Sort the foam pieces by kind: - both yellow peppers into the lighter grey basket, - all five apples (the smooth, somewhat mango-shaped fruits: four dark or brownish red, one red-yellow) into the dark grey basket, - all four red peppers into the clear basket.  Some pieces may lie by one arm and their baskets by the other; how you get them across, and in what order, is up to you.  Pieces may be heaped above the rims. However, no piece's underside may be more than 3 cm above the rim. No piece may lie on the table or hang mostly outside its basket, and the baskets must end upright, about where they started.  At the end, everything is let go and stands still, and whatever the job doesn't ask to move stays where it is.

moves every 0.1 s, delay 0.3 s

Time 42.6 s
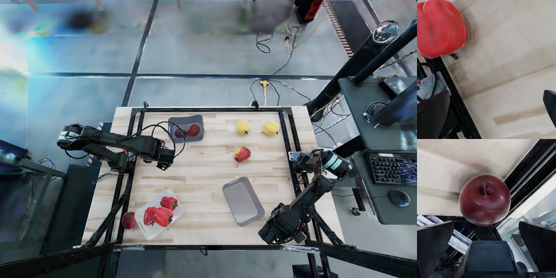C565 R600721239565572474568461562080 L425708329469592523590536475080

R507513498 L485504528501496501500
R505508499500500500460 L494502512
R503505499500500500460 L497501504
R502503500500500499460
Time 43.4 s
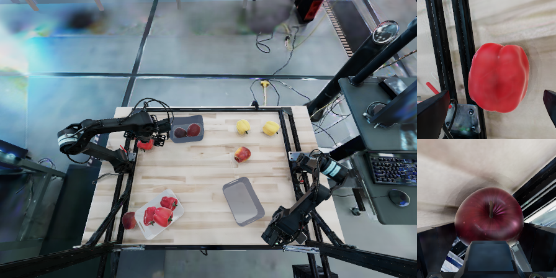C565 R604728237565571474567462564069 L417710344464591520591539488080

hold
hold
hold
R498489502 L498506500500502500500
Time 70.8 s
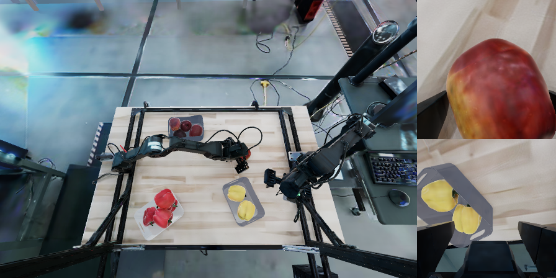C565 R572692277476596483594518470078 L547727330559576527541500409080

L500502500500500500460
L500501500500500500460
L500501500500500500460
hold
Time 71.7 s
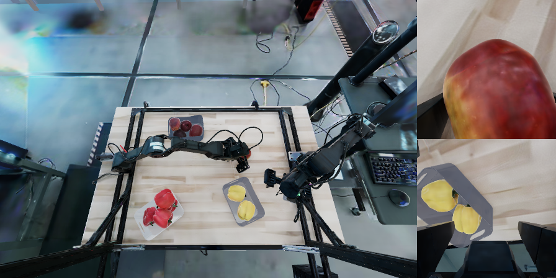C565 R572692277476596483594518470078 L547725330559576527541500409076

L451469528501506508490
L445477534500508509490
L445483535500509509490
L445485537499509508490
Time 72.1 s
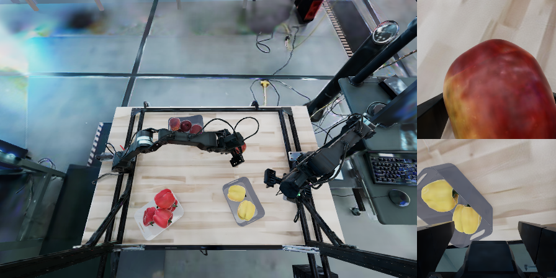C565 R572692277476596483594518470078 L533710337555580524536503407076

L444486537499509507490
L445486537498510505490
L445486537497509503490
L445491536497509501490
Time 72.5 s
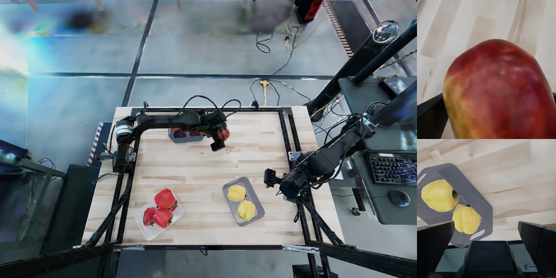C565 R572692277476596483594518470078 L511703353548586517525505403076

L444496536498508501490
L454510530499505500490
L465522524499503500490
L482526512
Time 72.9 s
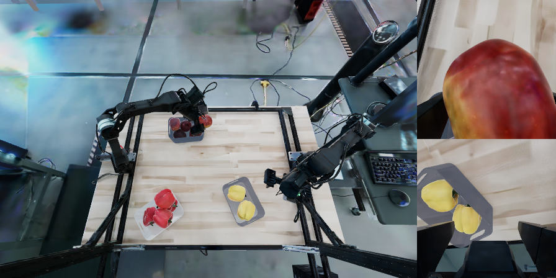C565 R572692277476596483594518470078 L489698368548588507513501401076

L494521505
L500518500
L500517499
L500509500
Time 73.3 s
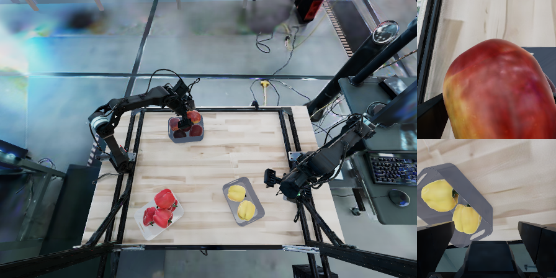C565 R572692277476596483594518470078 L480707374548588505510500401076

L500503500
hold
L499502499
hold
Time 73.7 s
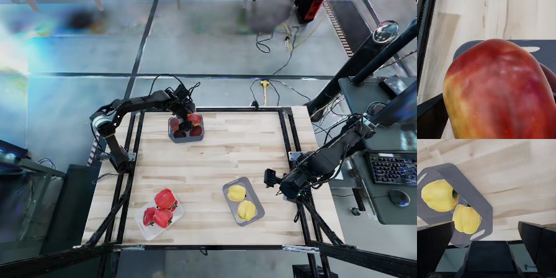C565 R572692277476596483594518470078 L480711374548587505510500401076

L500500499500501500514
L500499499500501500506
L499492500500500500505
L499484499
L492472495
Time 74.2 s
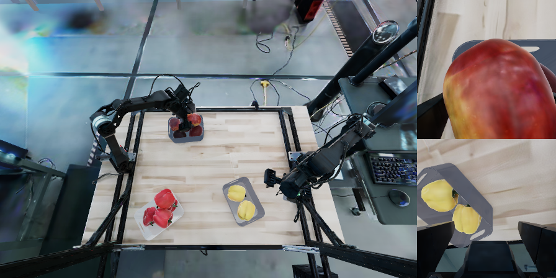C565 R572692277476596483594518470078 L480711374548588505510500400079

L486465490501500501500
L468470479503500506500
L454478470504500510500
L446489463506500513500
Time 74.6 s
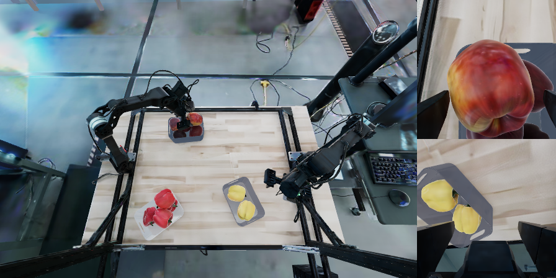C565 R572692277476596483594518470078 L477701372548588505510500400080

L445492462507500513500
L446495464506500512500
L448496466505500511500
L462497474503500506500
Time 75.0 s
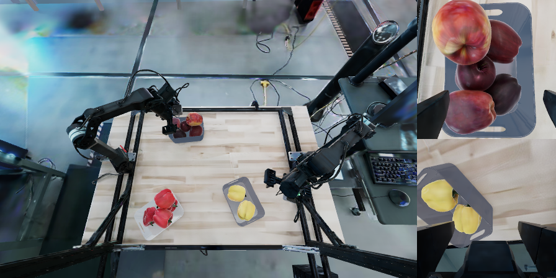C565 R572692277476596483594518470078 L457694359534593512508510401080

L474498482502501503500
L488499492
L496499498
hold
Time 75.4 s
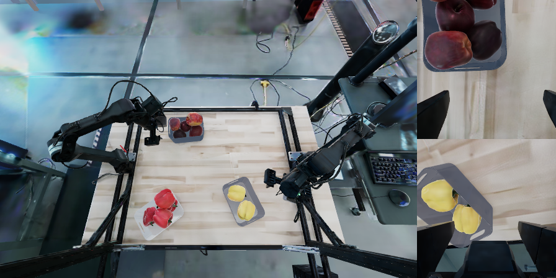C565 R572692277476596483594518470078 L441692347524596516506515401080

hold
hold
hold
hold
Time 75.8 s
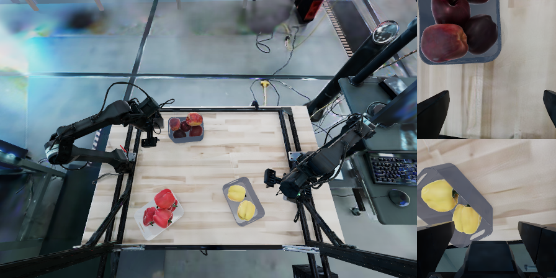C565 R572692277476596483594518470078 L440692347524596516506515401080

hold
hold
hold
hold
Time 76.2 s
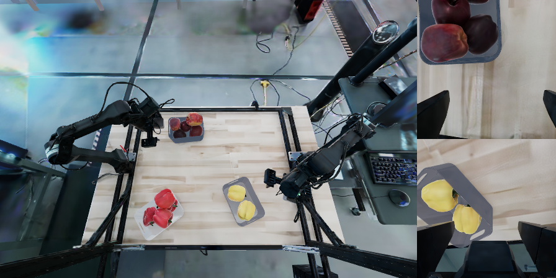C565 R572692277476596483594518470078 L440692347524596516506515401080

hold
hold
hold
hold
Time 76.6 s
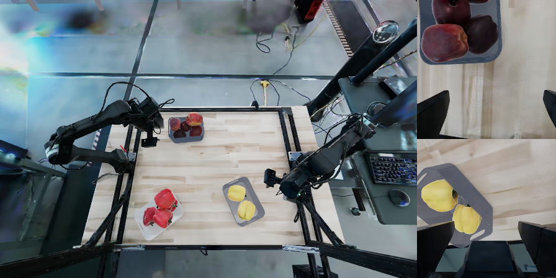C565 R572692277476596483594518470078 L440692347524596516506515401080

done
